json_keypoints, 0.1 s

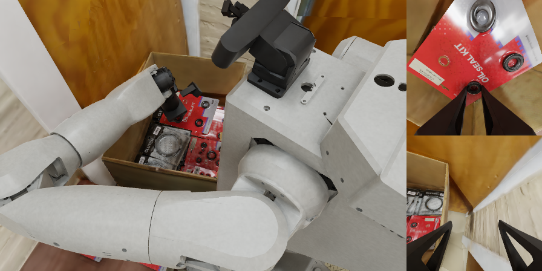R 469 -430 212, 78 3 -63, 33 -87 37, 89. L 406 -59 121, -6 -17 -98, -93 38 0, 28. Camera -14 342 979, 31 -40 -86, -79 -61 0
{"right": {"points": [375.5, -433.0, 286.7, 451.2, -382.4, 191.5, 487.0, -477.0, 231.9]}, "left": {"points": [413.2, -39.0, 239.2, 383.6, -49.7, 121.0, 427.8, -67.8, 121.2]}}

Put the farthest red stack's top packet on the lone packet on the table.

{"right": {"points": [375.5, -433.1, 286.6, 451.2, -382.5, 191.4, 486.9, -477.2, 231.9]}, "left": {"points": [402.5, 4.6, 278.1, 386.4, -7.5, 159.4, 404.7, -15.6, 159.4]}}
